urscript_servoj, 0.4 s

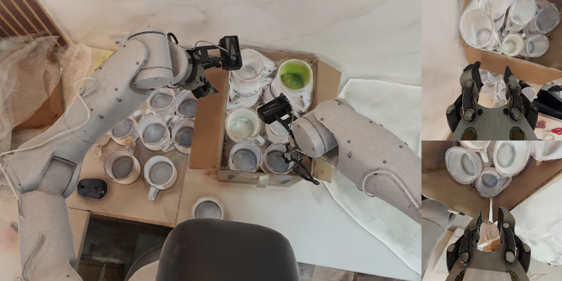R joints -133 61 135 -103 36 11 64, 387 -149 224, -2 3 -100, 67 -74 -3, 34. L joints 19 -63 -43 -84 22 -30 -83, 520 76 252, 22 -44 -87, -94 -33 -7, 47. Camera 180 18 1228, 20 3 -98, 17 -99 0
servoj([-2.3138, 1.0693, 2.3538, -1.7942, 0.6365, 0.1853, 1.1091]) # right
rq_move(183) # right
servoj([0.3378, -1.1020, -0.7555, -1.4605, 0.3852, -0.5227, -1.4563]) # left
rq_move(156) # left

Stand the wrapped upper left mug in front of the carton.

servoj([-2.4357, 1.1914, 2.3634, -1.6885, 0.6470, 0.1847, 1.1144]) # right
rq_move(185) # right
servoj([0.1381, -1.2966, -0.5724, -1.1444, 0.3227, -0.6207, -1.4556]) # left
rq_move(159) # left
